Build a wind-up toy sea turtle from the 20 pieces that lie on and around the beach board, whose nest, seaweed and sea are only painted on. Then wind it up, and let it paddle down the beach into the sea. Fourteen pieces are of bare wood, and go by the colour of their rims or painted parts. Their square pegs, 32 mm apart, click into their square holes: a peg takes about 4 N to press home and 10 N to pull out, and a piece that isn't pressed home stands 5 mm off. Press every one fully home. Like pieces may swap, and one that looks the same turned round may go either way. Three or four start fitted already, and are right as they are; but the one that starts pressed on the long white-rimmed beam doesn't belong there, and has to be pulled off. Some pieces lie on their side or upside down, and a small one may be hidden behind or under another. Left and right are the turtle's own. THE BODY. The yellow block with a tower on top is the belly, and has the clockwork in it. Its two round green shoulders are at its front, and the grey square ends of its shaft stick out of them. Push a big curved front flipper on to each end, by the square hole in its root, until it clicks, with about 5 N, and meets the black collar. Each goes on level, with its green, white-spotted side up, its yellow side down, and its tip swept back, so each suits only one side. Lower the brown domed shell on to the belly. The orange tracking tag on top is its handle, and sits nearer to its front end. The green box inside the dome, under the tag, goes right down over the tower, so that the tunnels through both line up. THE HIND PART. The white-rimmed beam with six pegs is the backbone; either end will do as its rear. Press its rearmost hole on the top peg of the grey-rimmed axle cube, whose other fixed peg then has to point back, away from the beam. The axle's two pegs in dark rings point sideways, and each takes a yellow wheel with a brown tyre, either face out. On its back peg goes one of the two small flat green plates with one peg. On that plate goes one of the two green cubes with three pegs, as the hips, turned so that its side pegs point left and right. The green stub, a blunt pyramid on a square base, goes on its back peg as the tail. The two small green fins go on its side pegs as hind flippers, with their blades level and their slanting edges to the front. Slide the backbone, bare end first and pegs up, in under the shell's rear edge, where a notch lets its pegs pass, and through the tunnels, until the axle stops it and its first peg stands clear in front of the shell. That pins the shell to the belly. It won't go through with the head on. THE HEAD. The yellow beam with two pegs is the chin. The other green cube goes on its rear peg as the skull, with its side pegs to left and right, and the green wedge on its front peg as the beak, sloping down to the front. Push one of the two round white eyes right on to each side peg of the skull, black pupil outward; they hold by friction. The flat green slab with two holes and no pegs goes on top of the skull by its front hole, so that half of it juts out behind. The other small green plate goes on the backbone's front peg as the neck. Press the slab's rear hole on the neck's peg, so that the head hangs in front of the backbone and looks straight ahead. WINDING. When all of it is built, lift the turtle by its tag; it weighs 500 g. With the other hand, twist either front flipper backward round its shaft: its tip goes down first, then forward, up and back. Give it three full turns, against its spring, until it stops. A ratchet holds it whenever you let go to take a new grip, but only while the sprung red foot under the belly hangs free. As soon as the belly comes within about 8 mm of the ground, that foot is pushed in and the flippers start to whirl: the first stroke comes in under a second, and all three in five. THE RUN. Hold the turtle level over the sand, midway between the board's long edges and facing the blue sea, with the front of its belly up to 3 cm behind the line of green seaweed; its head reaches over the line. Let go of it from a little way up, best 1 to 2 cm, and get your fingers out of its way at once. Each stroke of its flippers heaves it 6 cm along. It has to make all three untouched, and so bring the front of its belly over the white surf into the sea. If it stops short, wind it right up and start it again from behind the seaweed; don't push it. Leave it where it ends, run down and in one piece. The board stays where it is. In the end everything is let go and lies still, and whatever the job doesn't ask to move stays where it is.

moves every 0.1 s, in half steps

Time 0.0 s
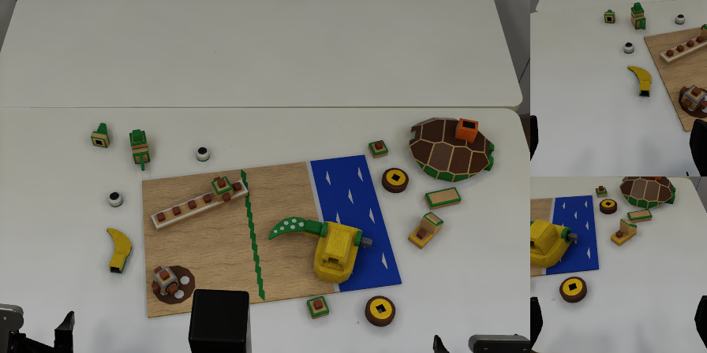C555 R575715334500553585600500500100 L421714343502553585600507493100

L495486510494496494460
L489472523485490491460
L488456543479484485473
L489448559475480483492
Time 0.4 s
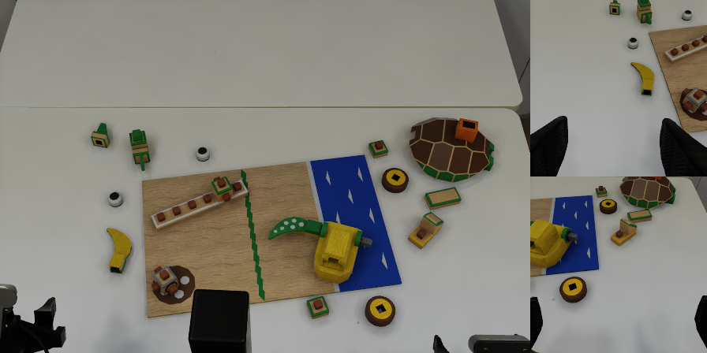C555 R575715334500553585600500500100 L420710347500561579600502498059

L496452572477478483500
L503456582479478485500
L506466568485484491500
L513474561489486491500
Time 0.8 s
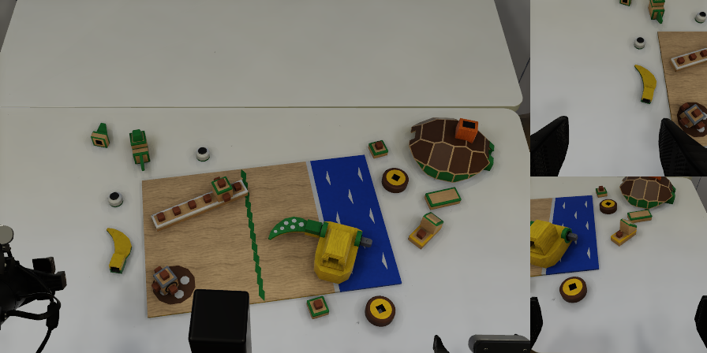C555 R575715334500553585600500500100 L420704358498571570600495508058

L515480545496488494500
L511478557496482496500
L509480558494482498500
L522486569492484498500
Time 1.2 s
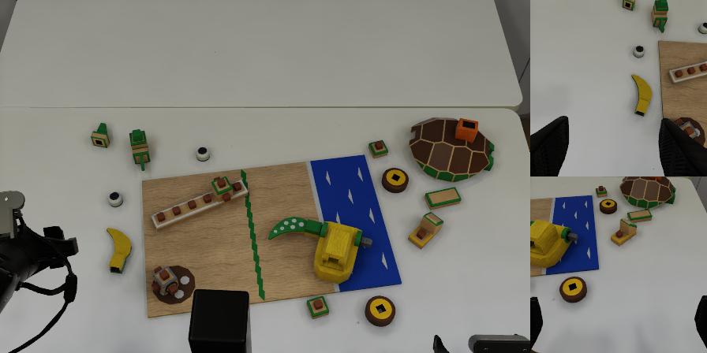C555 R575715334500553585600500500100 L422702367494574567599494516058

L530490574492484498500
L537492580492484498500
L543498580494484498500
L548504577496486498500
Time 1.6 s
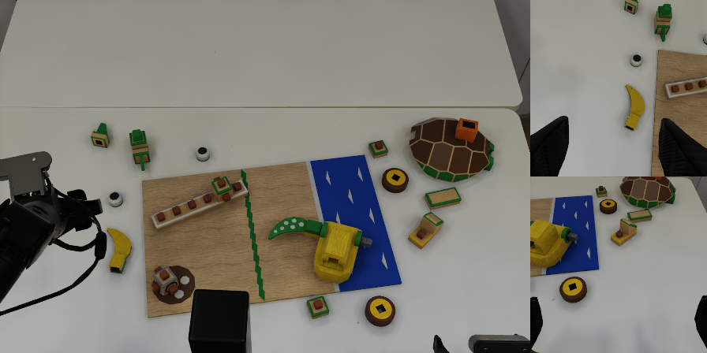C555 R575715334500553585600500500100 L428702380489578561597495524058

L550508577498486500500
L537504558500490500500
L541508554502492500500
L549510555502492500500
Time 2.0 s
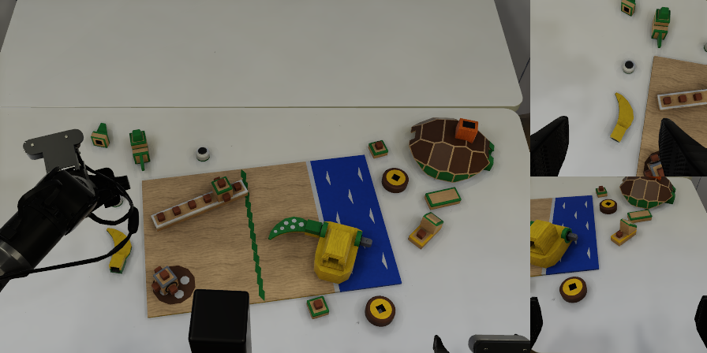C555 R575715334500553585600500500100 L435705389484580558595498530058

L558514565502490500500
L545512550502494500500
L547516545504494502500
L555520547504494502500
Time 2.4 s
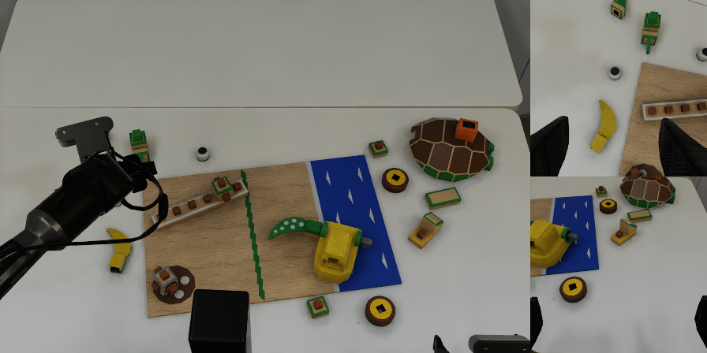C555 R575715334500553585600500500100 L442709397480580557594499534058

L563526555504492502500
L548520541504494500500
L550522537504494500500
L556526539506494502500
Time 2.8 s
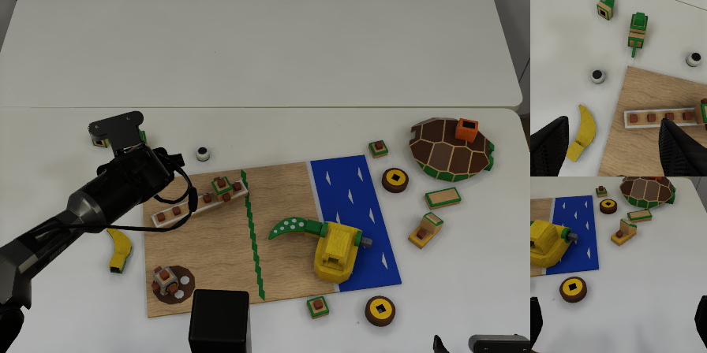C555 R575715334500553585600500500100 L451714404477579556593500538058

L566534542506494502500
L550526531504496502500
L550528529506496502500
L556532529506496502500
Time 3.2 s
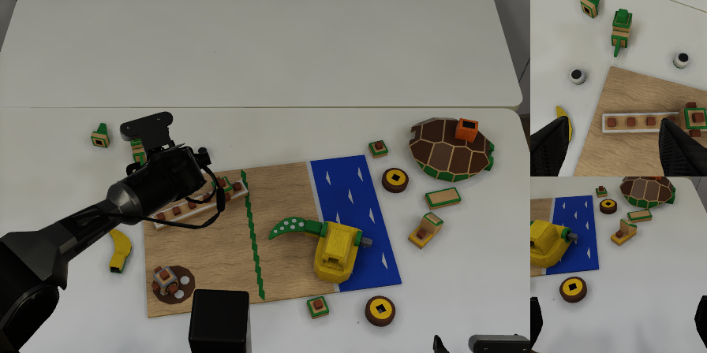C555 R575715334500553585600500500100 L460720409474578557592502540058

L566542532508494502500
L551530523506496500500
L551532521506496500500
L555538521508498502500
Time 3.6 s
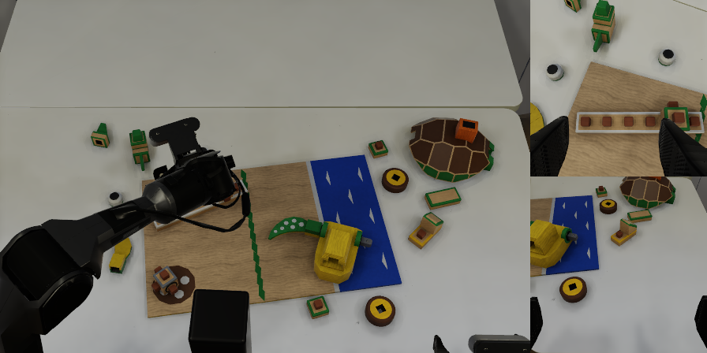C555 R575715334500553585600500500100 L468727413472576558591502542058

L565546522510496501500
L549536515508498502500
L549536513508498500500
L555540513508498500500
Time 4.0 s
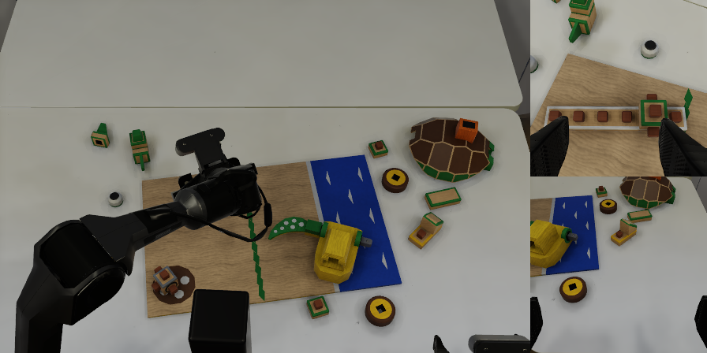C555 R575715334500553585600500500100 L477735415470574560590502543058

L561546513508498500500
L549538509508500500500
L535534510506500500500
L527528515506500500500
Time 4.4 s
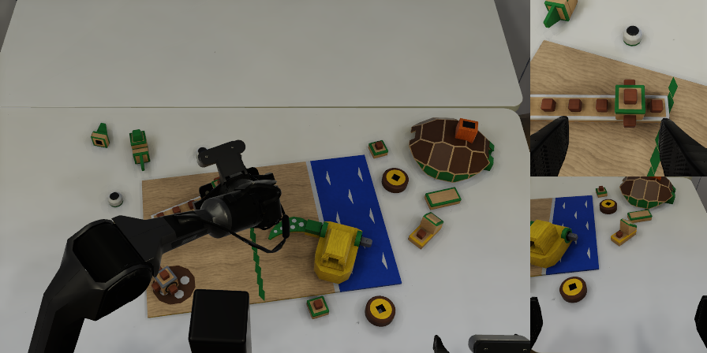C555 R575715334500553585600500500100 L484743416470572562590501543058

L523526515506500500500
L521524513
L519518509
L511512511504498498500
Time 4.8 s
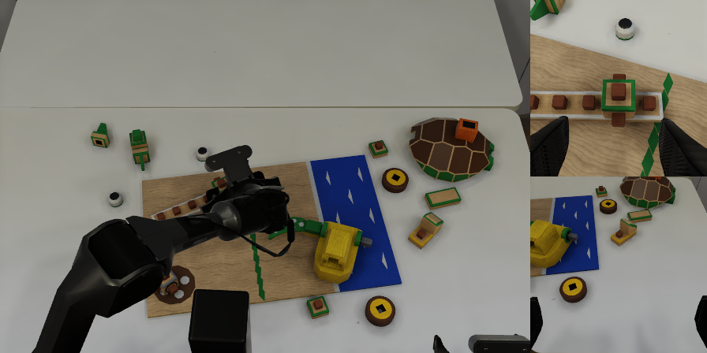C555 R575715334500553585600500500100 L486747418469572563590501543058

L505508512
L499506514
L495504516
L497502514
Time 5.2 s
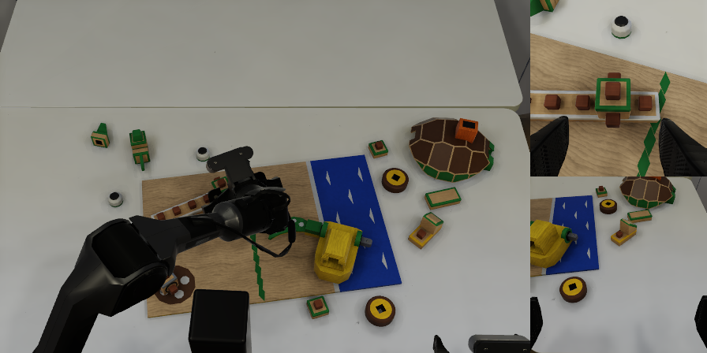C555 R575715334500553585600500500100 L486749419470571563590500543058

L497500510
L498498506
L500496506
L498496502
L496496498502498500500
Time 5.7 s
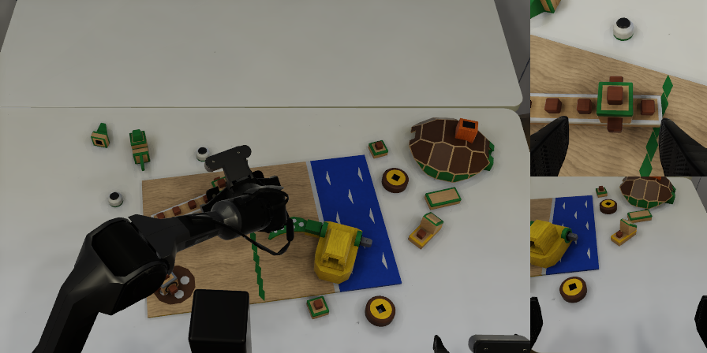C555 R575715334500553585600500500100 L486749420469571563590500544058

L496496498
L496496498
L498496500
L498496500
L498496500
L498496498
L498496498
L498496498
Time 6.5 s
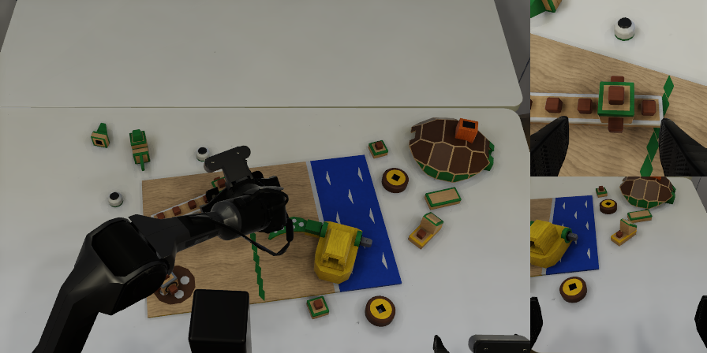C555 R575715334500553585600500500100 L485749420469571563590500544058

L498496500
L498494500
L498494500
L498496500
L498496498
L493514516
L490528531
L488536537502502500500
L490530531
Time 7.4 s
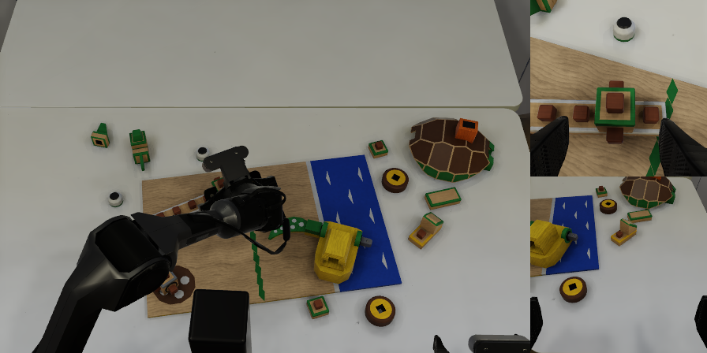C555 R575715334500553585600500500100 L484753423469571563590500544058

L494524528
L493522524
L495522524
L495516522
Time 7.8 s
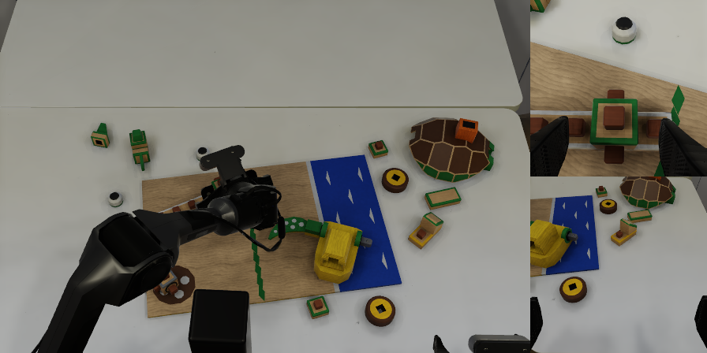C555 R575715334500553585600500500100 L482757426469571563590501543058

L497510520
L499508518
L499510518
L499510516
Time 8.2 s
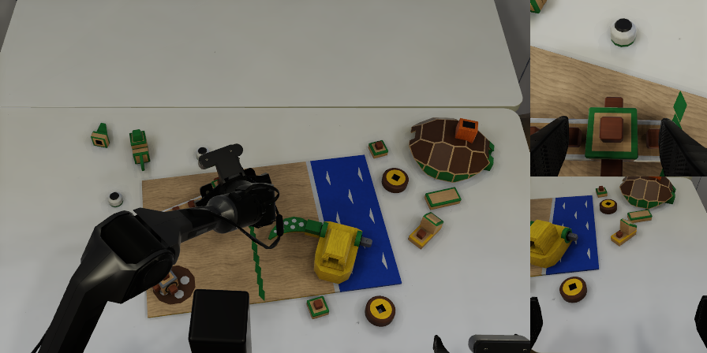C555 R575715334500553585600500500100 L482758428469571563590500543058

L499508512
L499504510
L498500504
L496498500
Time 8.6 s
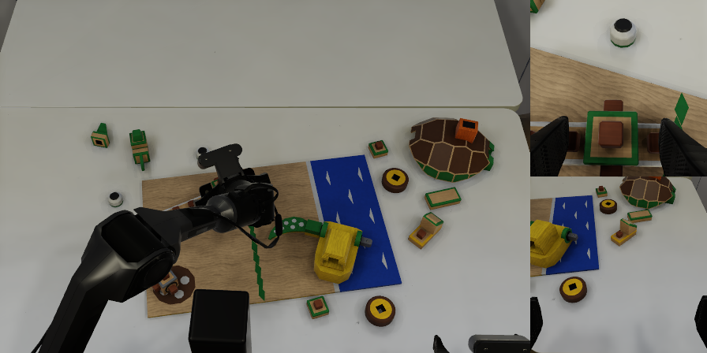C555 R575715334500553585600500500100 L481759429469571564590500543058

L498498500500498498460
L498498500500498500460
L498498502500500500460
L498498502500500500470
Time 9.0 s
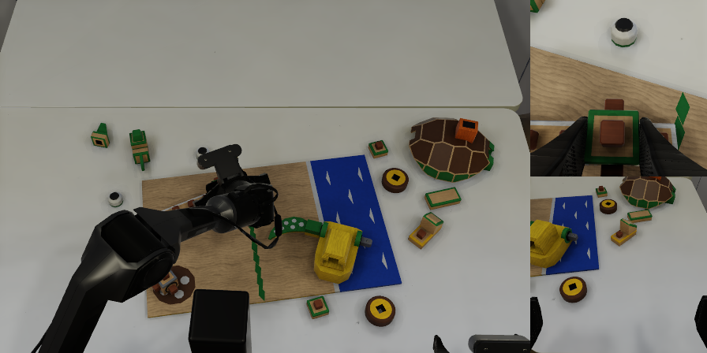C555 R575715334500553585600500500100 L481759428469571564590500543031

L498498502500498500470
L498498502500498500470
hold
hold
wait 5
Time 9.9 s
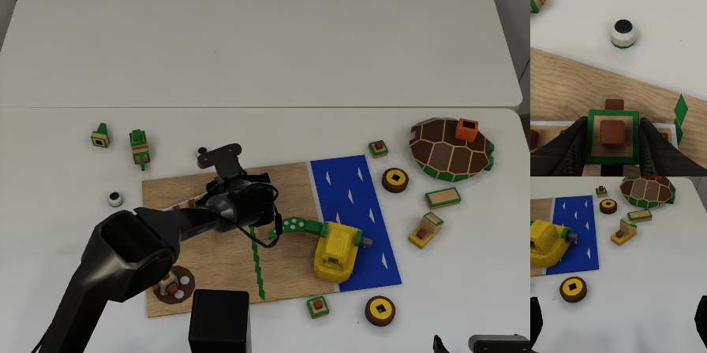C555 R575715334500553585600500500100 L481759429469571564590500544031

hold
hold
hold
R511480521506506502460 L500488500
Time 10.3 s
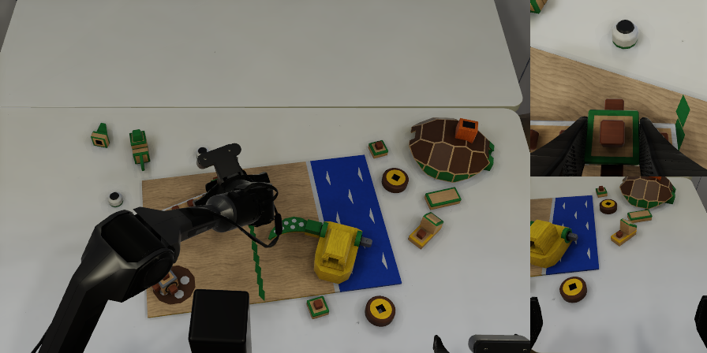C555 R575715334500553585600500500092 L481759429469571563590500544031

R520460543510512503460 L500476500
R520458543512512501466 L500474500
R521450553516512501485 L498466498500500498490
R519446561518512501495 L498458496
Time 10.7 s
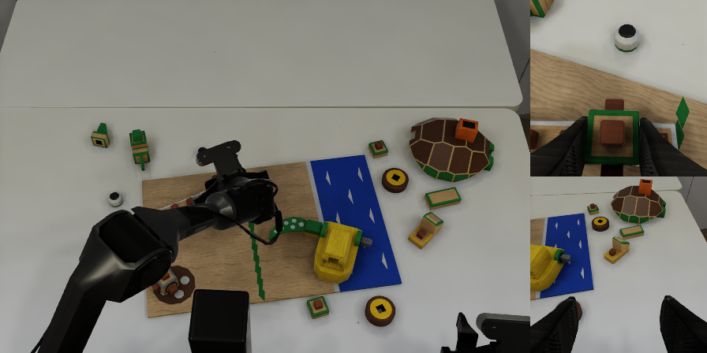C555 R577710341504548588600503494052 L481756428468571563590501545031

R520440571520514503500 L498452496500498496490
R515452555516510501500 L498462498
R507452558516506501500 L493468484494498494490
R502450564518502501500 L486470471487496491490
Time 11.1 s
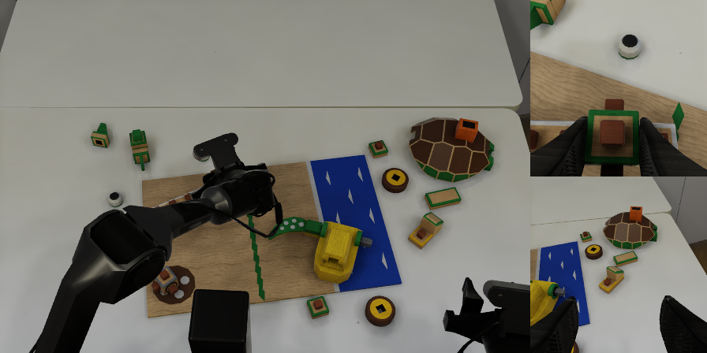C555 R579703351508541591599505489052 L480751427469573561589499546031

R496444576520500501500 L482470461483496489490
R497454558518500501500 L484480469486496493490
R487458559518496501500 L488484463483498491490
R480458563518492503500 L489482455481496487490
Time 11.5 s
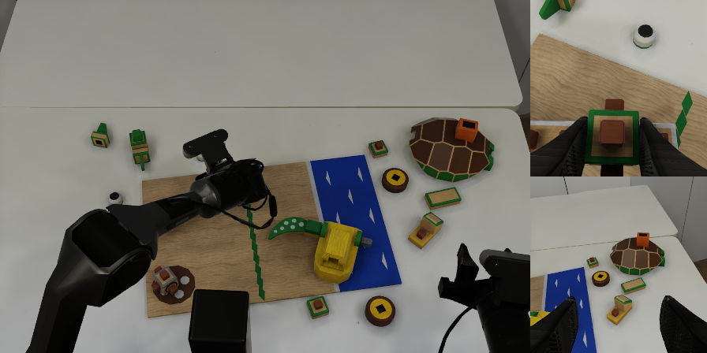C555 R577697361506534594599508491052 L478747422472580553587498549031

R472456574520490503500 L489478445479496483490
R479462555516494503500 L492482456483498487490
R469468554514490505500 L496482456483498485490
R457470558514484505500 L497482450483498483490
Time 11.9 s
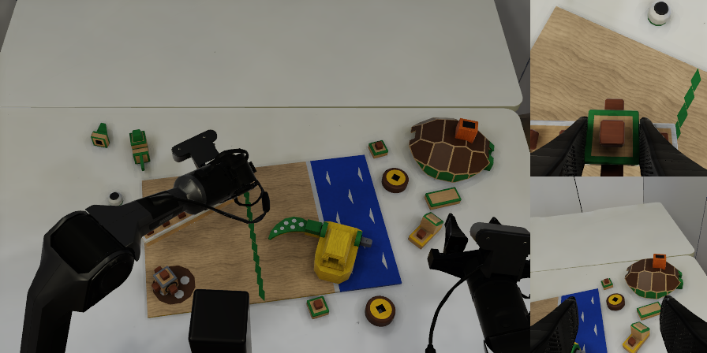C555 R573693370500527596599512497052 L477744415478587544585495552031

R444470567516480505500 L499478442479498479490
R457474549512484503500 L500482456485500485490
R450482543510482505500 L502488458485502483490
R440488545508478508500 L502492456483502481490
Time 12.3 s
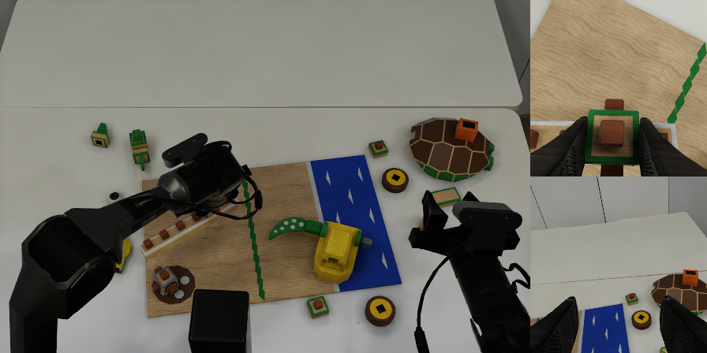C555 R565691379489522597598516507052 L477740407486593535584492554031

R427492552509472510500 L503492450481502477490
R446490537506478506500 L504494466487502483490
R442496531504476508500 L504500470487500481490
R434502530503472510500 L502506468485500477490
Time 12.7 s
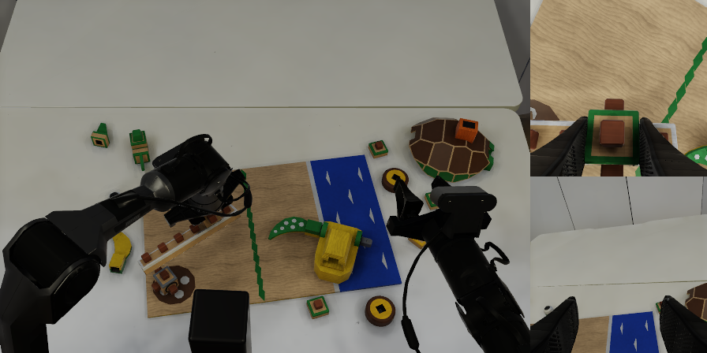C555 R555692385477519595596520519052 L477740401495597526583490555031

R424506532501468512500 L502508468483500475490
R417512527499464514500 L506506466482498469490
R413518521497464514500 L508504465484498467490
R425516514495468512500 L508502469486498471490
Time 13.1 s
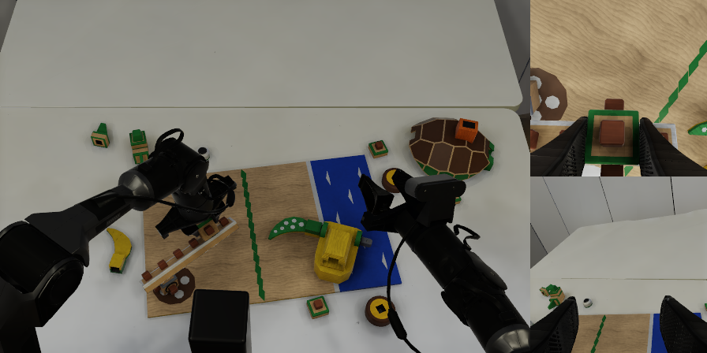C555 R543696389458519589589529536052 L476741395509599514579484559031

R424520508493468512500 L512498471488496469490
R420524502491466515500 L512494471488494465490
R432520502493472512500 L513492477490494470490
R430524496489470513500 L513488481492492466490
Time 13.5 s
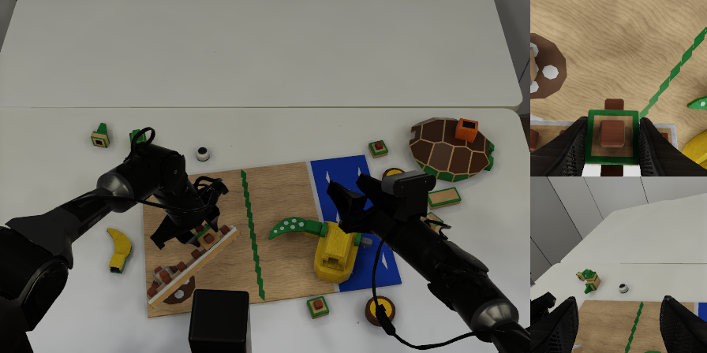C555 R531701390443521579579538547052 L477741390524597506574478563031

R427528490487466513500 L511484483494488464490
R441524489489472511500 L511486487496490470490
R439526483487470513500 L512482491498488468490
R435530480483468515500 L512476495498484464490
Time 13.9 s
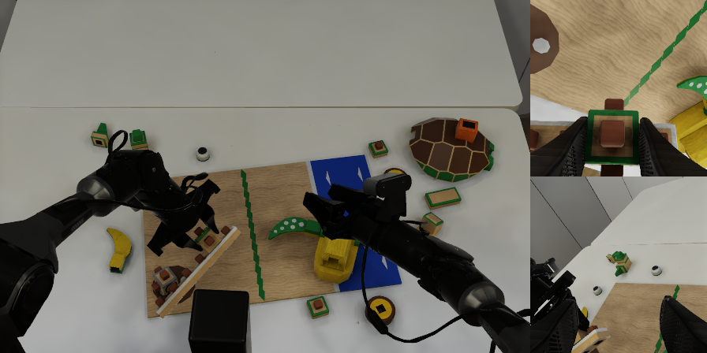C555 R521706388429522567568548555052 L478739387540592503565469569031

R449524483487474511500 L510480497500486470490
R449526477483472511500 L508476502502484468490
R442530471481468513500 L504472506504480466490
R438536461475464515500 L502468506504476460490
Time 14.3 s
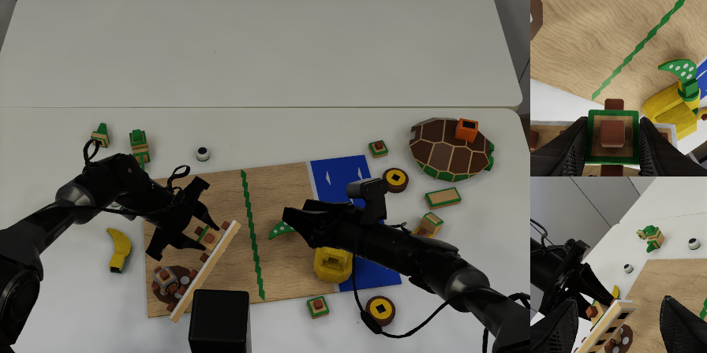C555 R513712384418524552555560558052 L479735387556583507552459575031

R437538453471462516500 L498466508504474460490
R443536449469464516500 L499472488498480458490
R451532451471466514500 L502480472494486458490
R466522464481476511500 L504488472494492468490
